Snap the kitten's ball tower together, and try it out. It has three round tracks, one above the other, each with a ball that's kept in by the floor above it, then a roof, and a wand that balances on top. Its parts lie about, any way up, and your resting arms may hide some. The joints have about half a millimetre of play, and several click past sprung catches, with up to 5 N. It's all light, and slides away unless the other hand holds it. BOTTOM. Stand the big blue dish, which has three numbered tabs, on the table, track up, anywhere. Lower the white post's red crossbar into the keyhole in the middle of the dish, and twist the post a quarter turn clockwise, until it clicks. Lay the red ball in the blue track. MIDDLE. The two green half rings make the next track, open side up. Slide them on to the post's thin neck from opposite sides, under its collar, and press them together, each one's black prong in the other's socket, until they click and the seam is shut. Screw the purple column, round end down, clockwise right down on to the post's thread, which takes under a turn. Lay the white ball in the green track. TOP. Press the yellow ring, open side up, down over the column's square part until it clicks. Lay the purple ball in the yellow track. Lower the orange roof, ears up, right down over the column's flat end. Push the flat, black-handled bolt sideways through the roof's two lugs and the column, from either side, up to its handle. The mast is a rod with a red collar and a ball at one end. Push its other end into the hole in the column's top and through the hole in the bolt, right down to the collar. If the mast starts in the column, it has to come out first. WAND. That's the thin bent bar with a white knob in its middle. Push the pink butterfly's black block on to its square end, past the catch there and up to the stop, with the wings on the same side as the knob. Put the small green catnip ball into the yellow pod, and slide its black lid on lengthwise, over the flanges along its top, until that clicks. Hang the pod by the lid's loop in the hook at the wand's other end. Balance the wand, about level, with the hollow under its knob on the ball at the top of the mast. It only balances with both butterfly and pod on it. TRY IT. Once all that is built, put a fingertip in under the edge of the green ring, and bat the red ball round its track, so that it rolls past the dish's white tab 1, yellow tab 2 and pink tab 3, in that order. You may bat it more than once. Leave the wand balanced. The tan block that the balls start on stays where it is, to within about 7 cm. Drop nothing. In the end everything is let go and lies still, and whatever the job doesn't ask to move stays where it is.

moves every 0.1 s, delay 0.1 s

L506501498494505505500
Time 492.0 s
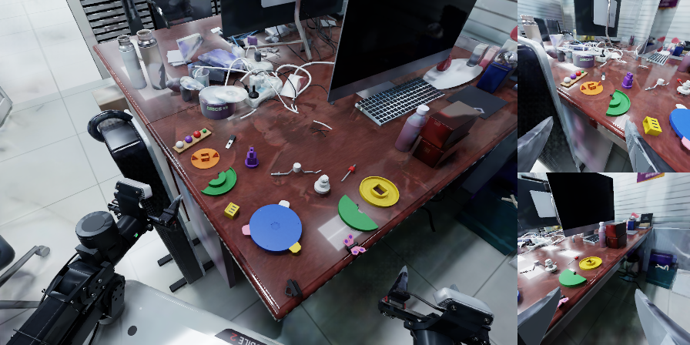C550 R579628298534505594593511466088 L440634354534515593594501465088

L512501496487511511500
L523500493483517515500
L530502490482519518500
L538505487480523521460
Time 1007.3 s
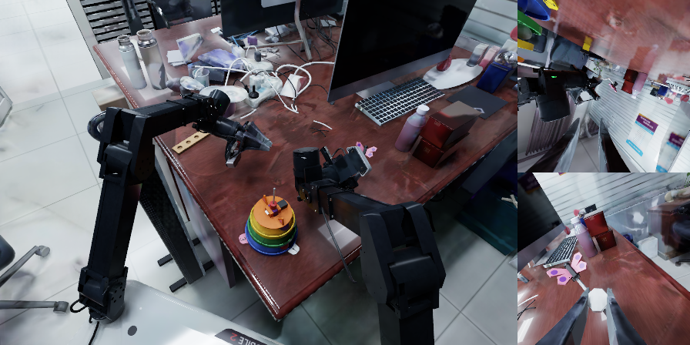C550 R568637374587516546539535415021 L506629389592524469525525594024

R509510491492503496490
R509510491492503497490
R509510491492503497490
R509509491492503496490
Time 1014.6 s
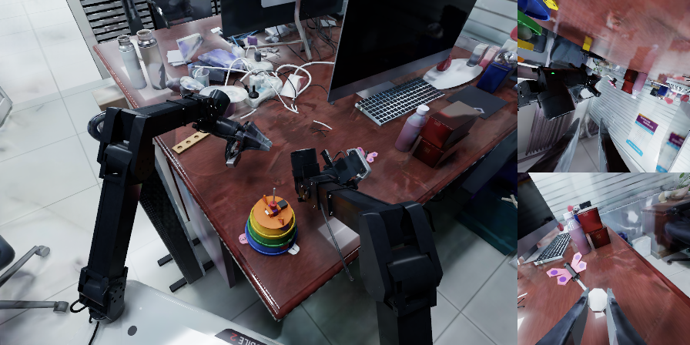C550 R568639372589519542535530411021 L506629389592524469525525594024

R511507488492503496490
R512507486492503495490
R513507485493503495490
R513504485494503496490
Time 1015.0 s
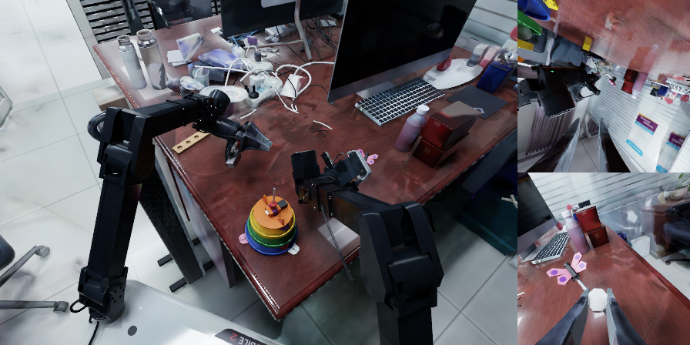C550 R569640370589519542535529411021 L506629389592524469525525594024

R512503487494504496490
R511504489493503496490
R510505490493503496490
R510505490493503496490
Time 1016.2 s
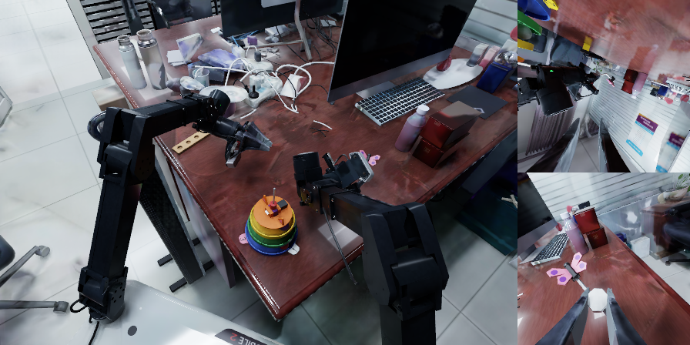C550 R570639370589519542535530411021 L506629389592524469525525594024

R510505490493503496490
R510505490492503496490
R510505490493503496490
R510505490493503496490
R510505491493504496490
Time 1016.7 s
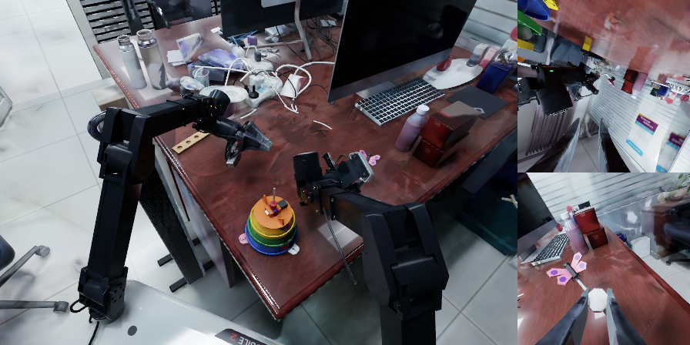C550 R570640369589519542535530412021 L506629389592524469525525594024

R510505491492504496490
R510505490492503496490
R510507489492503496490
R510507490493503496490
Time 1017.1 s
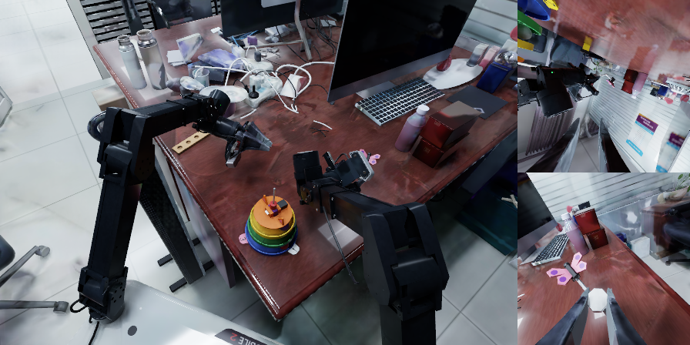C550 R570639369589519542535530411021 L506629389592524469525525594024

R510506490493503496490
R510506490493503496490
R510506490493503496490
R510506491493503496490
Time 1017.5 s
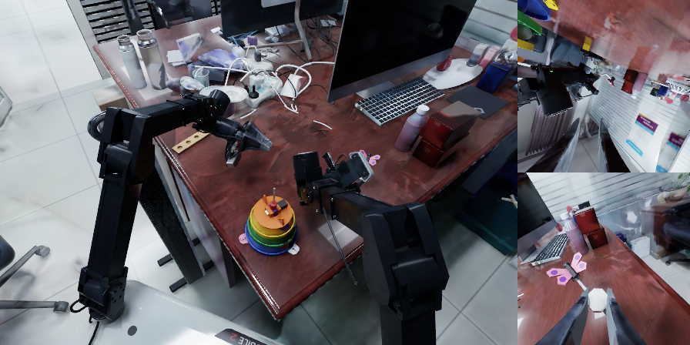C550 R570639369589519542535530411021 L506629389592524469525525594024

R510505491493503496490
R509504487493503496490
R508503484492503496490
R506503482493503496490
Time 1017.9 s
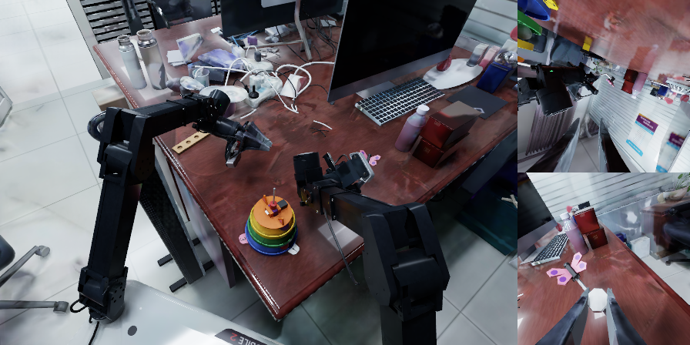C550 R570639369589519542535529411021 L506629389592524469525525594024

R505503482493503496490
R505504482493504496490
R506503482493504495490
R507503482493504495490
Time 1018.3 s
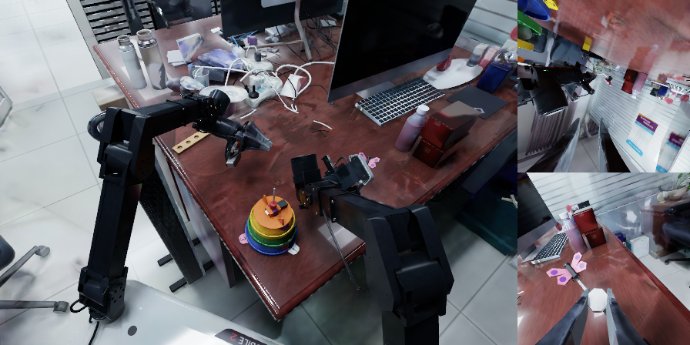C550 R568639366589520542535529411021 L506629389592524469525525594024

R506502482493504495490
R507503484493504495490
R509503486493503495490
R510503489493503495490
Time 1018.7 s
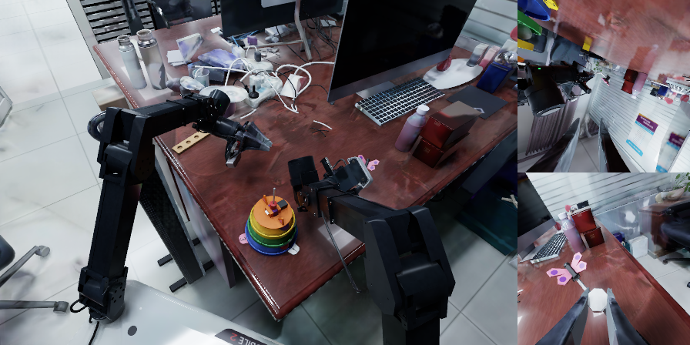C550 R567639364589520542535529411021 L506629389592524469525525594024

R510502490494503495490
R510503490493503495490
R510503490493503495490
R510504490493503495490
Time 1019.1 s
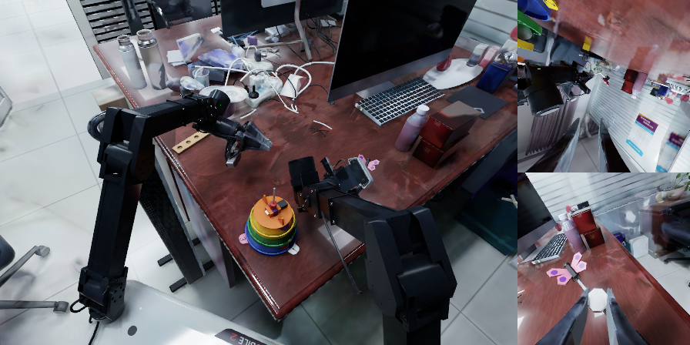C550 R567638364589520542535530411021 L506629389592524469525525594024

R510504490493504495490
R510504489493504495490
R510504489493503495490
R510505490493503495490
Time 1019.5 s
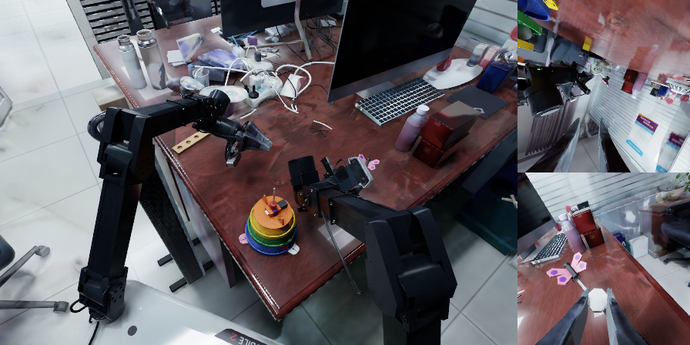C550 R567638364589520542535530411021 L506629389592524469525525594024

R510504490493503495490
R510503490493503495490
R510503490493503495490
R510503490493504495490
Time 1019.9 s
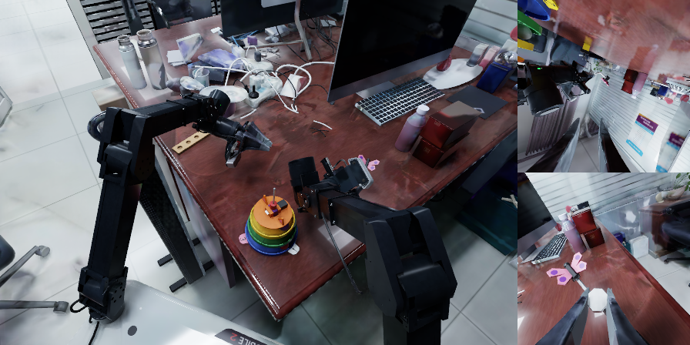C550 R567638364589519542535531412021 L506629389592524469525525594024

R510504490493504495490
R510504490493503495490
R510505489492503495490
R510505490493503495490
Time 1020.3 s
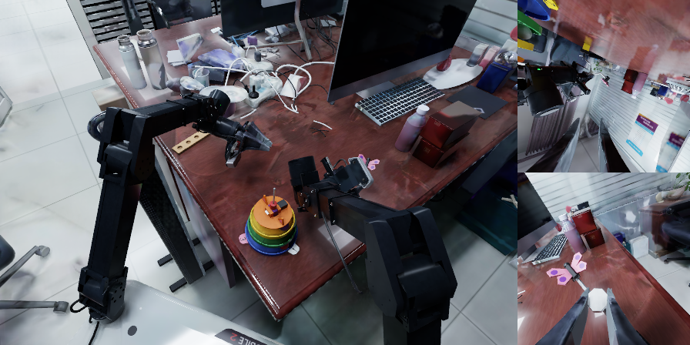C550 R567638364589520542535531412021 L506629389592524469525525594024

R510504490492503495490
R510504490493503495490
R510504490493504495490
R510504490493504495490
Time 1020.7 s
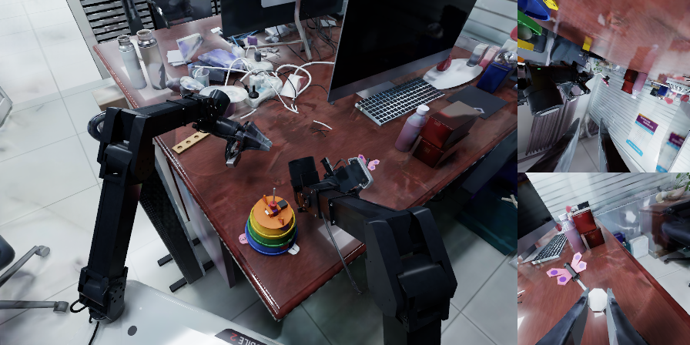C550 R567638364589520542535530411021 L506629389592524469525525594024

R510504490492503495490
R510505489492503495490
R510505489493503495490
R511505491486504497490
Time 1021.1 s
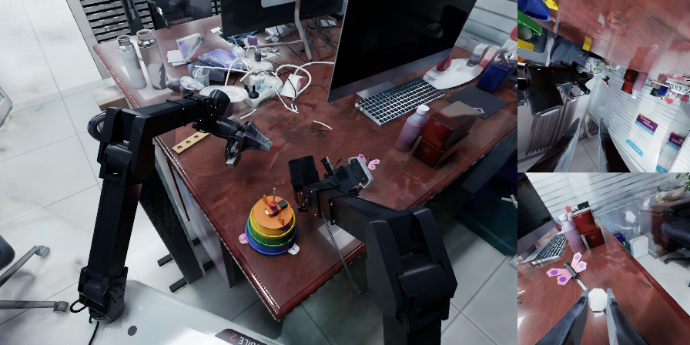C550 R567638364589520542535530411021 L506629389592524469525525594024

R512505494480504499490
R513508493475504500490
R513513491473504500490
R513510490474503501490
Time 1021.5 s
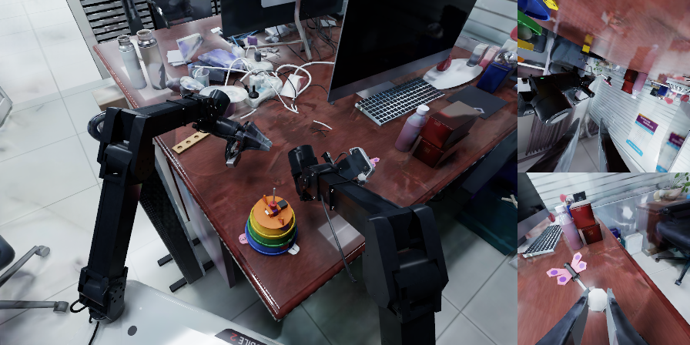C550 R568637367588531536532516407021 L506629389592524469525525594024

R513506490476502502490
R513503490477502502490
R512503490476501502490
R512505488481501499490
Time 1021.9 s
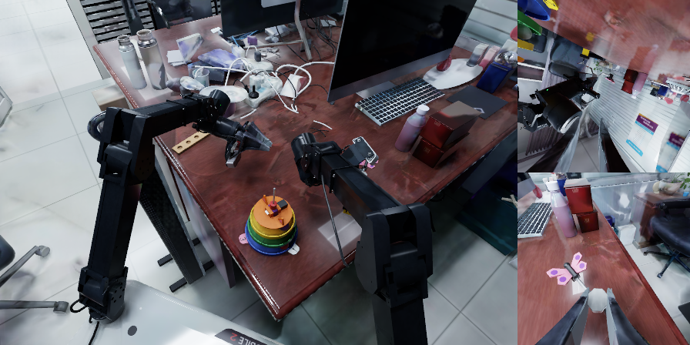C550 R569637368585544529532503405021 L506629389592524469525525594024

R512506487486501497490
R511506488489501495490
R510505489490501495490
R510504489491501495490
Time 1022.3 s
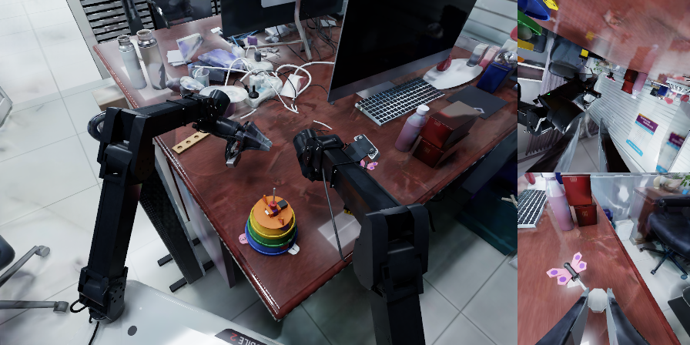C550 R569637368584547528532499405021 L506629389592524469525525594024

R510504489491501495490
R510504489491501495490
R510504489491501495490
R510504489491501495490
R510504489491501495490
R509503491493501496490
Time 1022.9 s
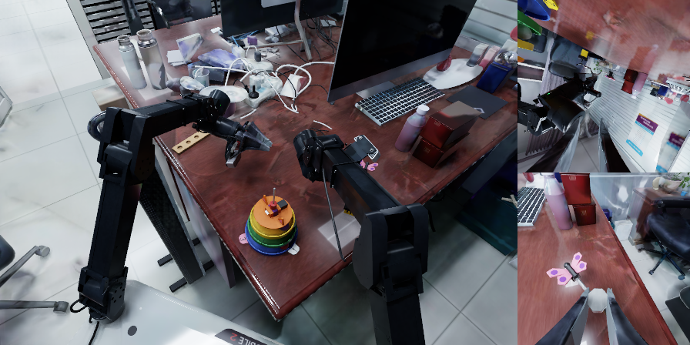C550 R570638367584547526531495405021 L506629389592524469525525594024

R507501494496501496490
R504499497498501497490
R502499498
R502499498
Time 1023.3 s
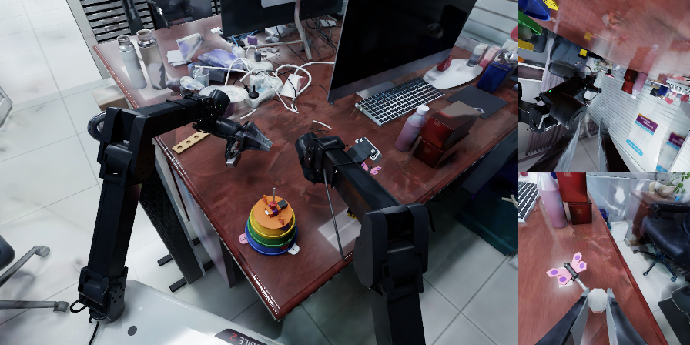C550 R571639365586546523531491405021 L506629389592524469525525594024

R502498498
R502497499
R502497499
R502498499
R502498498
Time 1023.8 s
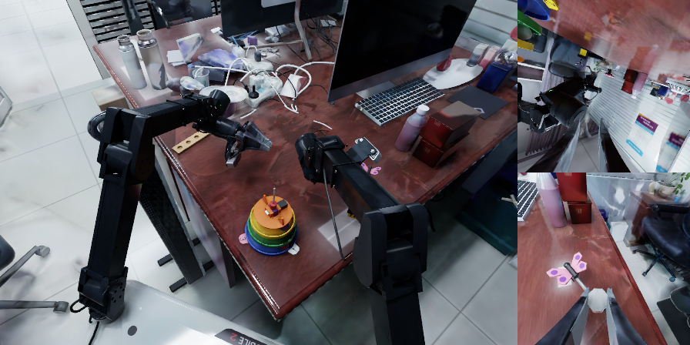C550 R571638365586546523531491405021 L506629389592524469525525594024

R502498498
R502498499
R502498499
R502498498
R502498498
R497487496
R492475494
R483469491500497499490
R477470488499494499490
R470470486500492499490
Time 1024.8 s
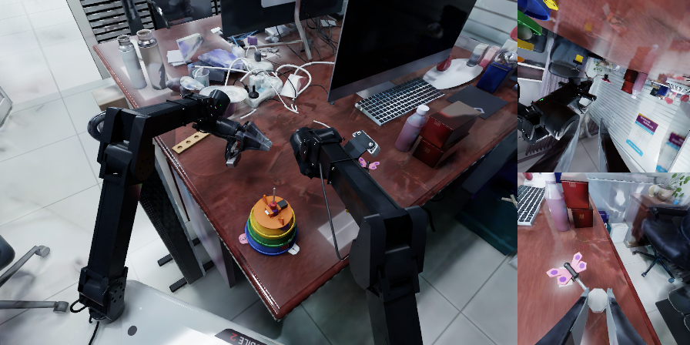C550 R565630364585546526534491406021 L506629389592524469525525594024

R466468484501491500490
R466473484500491500490
R468477485500491500490
R472480486500492499490
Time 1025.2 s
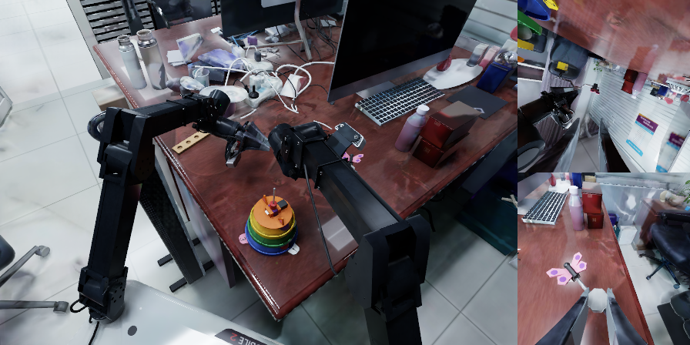C550 R552620359580546537546492411021 L506629389592524469525525594024

R472481486500492500490
R471481485500492500490
R469481485500492500490
R481487490500495500490
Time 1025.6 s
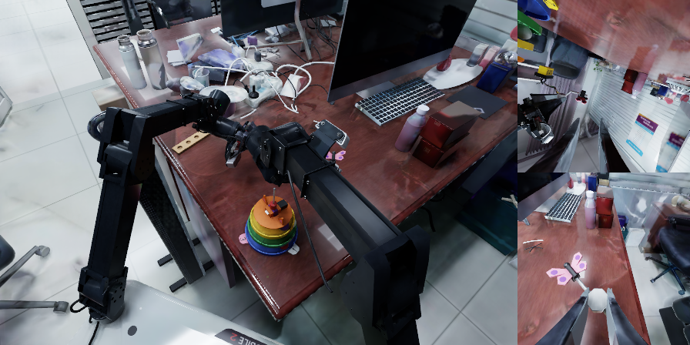C550 R539614354575546546555493417021 L506629389592524469525525594024

R481487489501495500490
R477485488501493500490
R471483486501491500490
R467483485501490501490
